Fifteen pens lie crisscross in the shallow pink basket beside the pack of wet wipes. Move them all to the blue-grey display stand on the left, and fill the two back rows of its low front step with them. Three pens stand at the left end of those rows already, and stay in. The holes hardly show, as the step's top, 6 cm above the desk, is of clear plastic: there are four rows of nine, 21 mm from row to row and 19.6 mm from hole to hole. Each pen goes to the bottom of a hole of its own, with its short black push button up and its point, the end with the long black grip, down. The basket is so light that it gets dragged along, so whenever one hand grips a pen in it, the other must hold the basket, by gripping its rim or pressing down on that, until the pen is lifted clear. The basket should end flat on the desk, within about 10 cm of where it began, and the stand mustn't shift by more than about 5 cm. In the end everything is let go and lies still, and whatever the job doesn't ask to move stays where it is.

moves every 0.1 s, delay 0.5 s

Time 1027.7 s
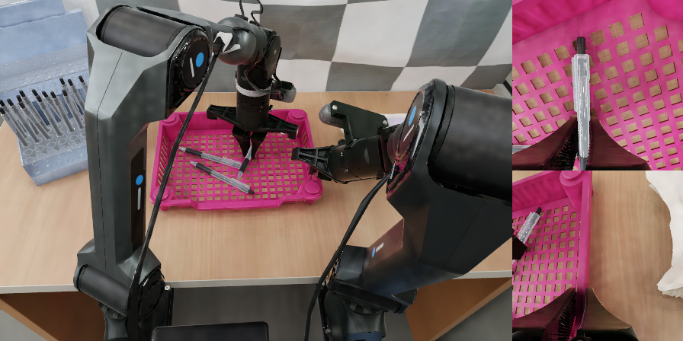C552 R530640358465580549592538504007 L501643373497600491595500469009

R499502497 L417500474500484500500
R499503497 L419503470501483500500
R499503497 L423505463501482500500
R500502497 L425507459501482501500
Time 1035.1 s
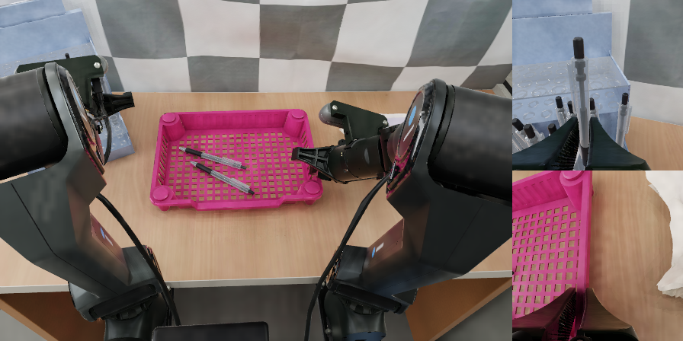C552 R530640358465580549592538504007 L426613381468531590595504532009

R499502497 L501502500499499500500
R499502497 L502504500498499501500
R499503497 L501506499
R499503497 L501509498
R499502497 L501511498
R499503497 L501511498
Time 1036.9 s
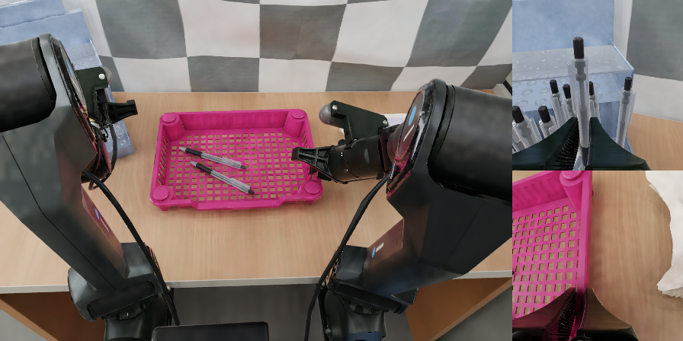C552 R530640358465580549592538504007 L426619381467531589594503534009

R499503497 L502512497500501498500
R499502497 L502512497500501498500
R500502497 L502512497500501497500
R499503497 L501511496
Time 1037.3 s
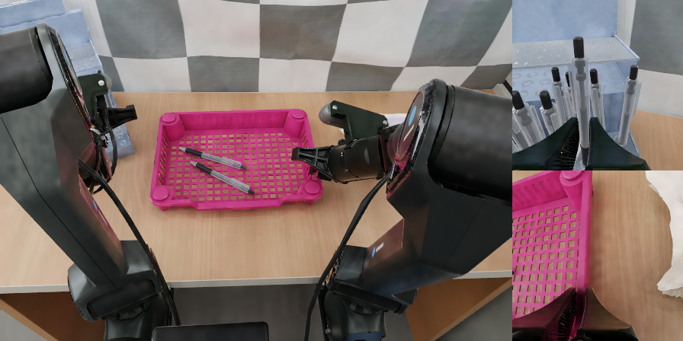C552 R530640358465580549592538504007 L425622381467530589594501534009

R499503497 L500500500500500500500
R499502497 L500500500
R500503497
R499503497
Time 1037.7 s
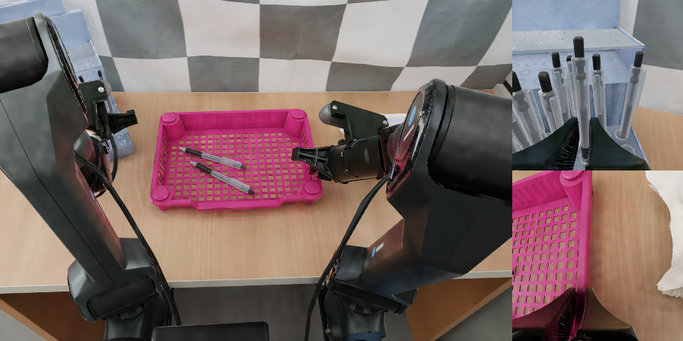C552 R530640358465580549592538504007 L425625381468530590594499534009

R499502497 L501503498500500500500
R499502497 L501507496500500499500
R499503497 L501508496
R499503497 L502507496
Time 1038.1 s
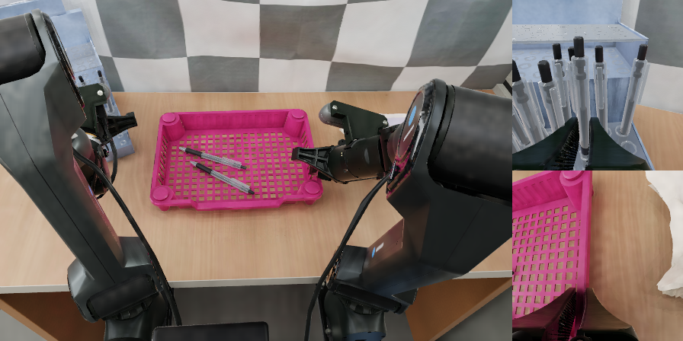C552 R530640358465580549592538504007 L425626381468530590594498534009

R499503497 L502505496
R500503497 L502504496
R500503497 L502504496
R499503497 L502503496
R499503497 L502504496
R499503497 L502503496
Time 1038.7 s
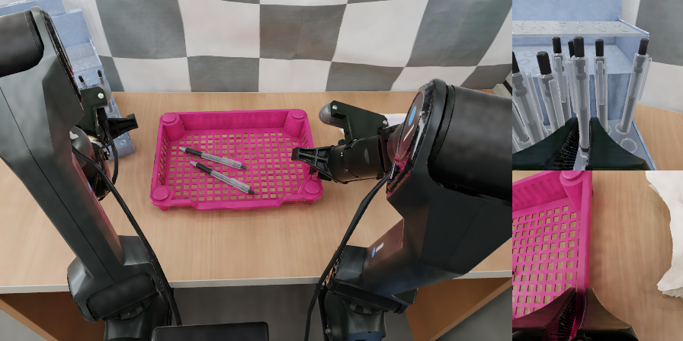C552 R530640358465580549592538504007 L425627381468529590594497534009

R499503497 L501502498
R499502497
R499503497
R499502497
R500502497
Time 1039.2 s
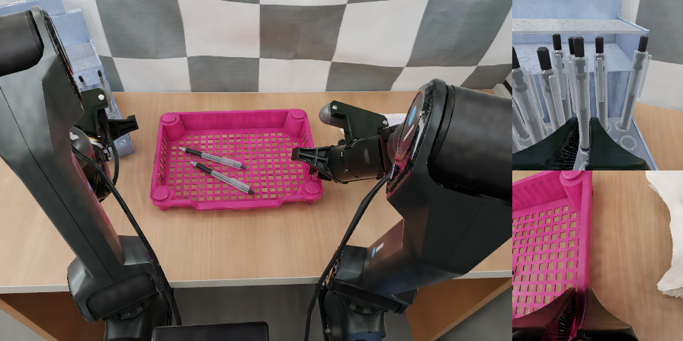C552 R530640358465580549592538504007 L425628380468530590594497534009

R499503497
R499503497
R499503497 L500501499499501500505
R500503497 L501501499499501500505
R499502497
R499503497
R499503497
R500502497
R500502497 L503495491
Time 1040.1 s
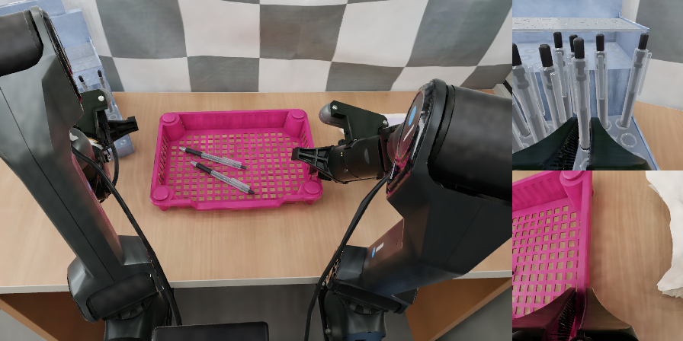C552 R530640358465580549592538504007 L425628380469530590594497534012

R499503497 L507490482
R499503497 L523493490492510508515
R499502497 L537499503483520516515
R499503497 L548505516476529524536
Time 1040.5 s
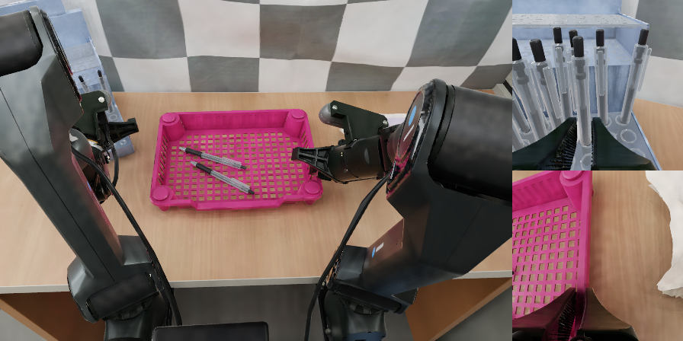C552 R530640358465580549592538504007 L425629380469531590594497534012

R499503497 L553506524473534530530
R499502497 L553503523474536532518
R499503497 L552502519474537533500
R499502497 L549502510475537533500
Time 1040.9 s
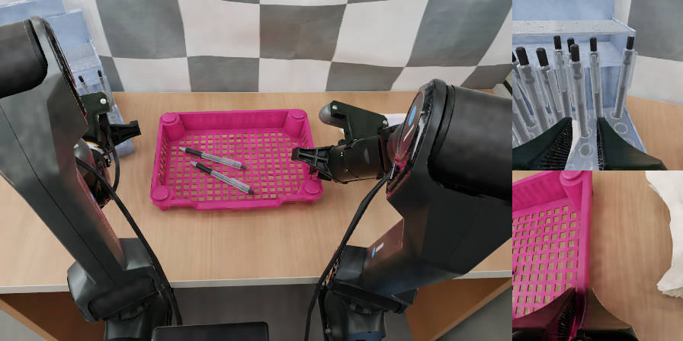C552 R530640358465580549592538504007 L431626376474536590596504526027

R499502497 L548503504475537533500
R499503497 L545503497474537532500
R500503497 L542503493474537532500
R500502497 L539505487473537531500
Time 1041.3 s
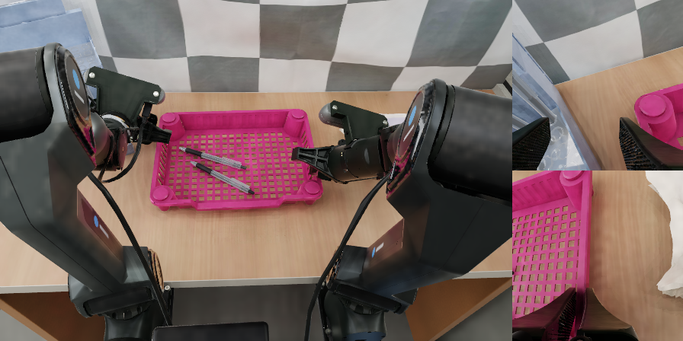C552 R530640358465580549592538504007 L449629384494557582591537480059

R499502497 L537507483471535530500
R499502497 L533505479471536531500
R499503497 L530503476470536531500
R499503497 L526500473470536530500
